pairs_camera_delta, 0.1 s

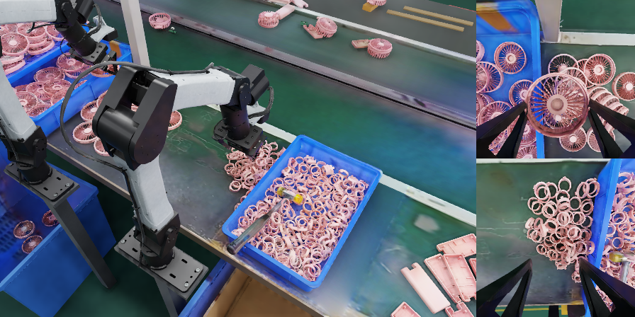R 9 -21 925, 11 51 85, 83 42 -36, 71. L -415 -283 1113, 18 37 91, 87 38 -33, 88. Camera 775, 0 -66 -75

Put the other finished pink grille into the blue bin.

R: grip=-1 | L: position x=-26 y=-12 z=-5 rotation rx=+1.0 ry=+2.0 rz=+0.2 grip=-12
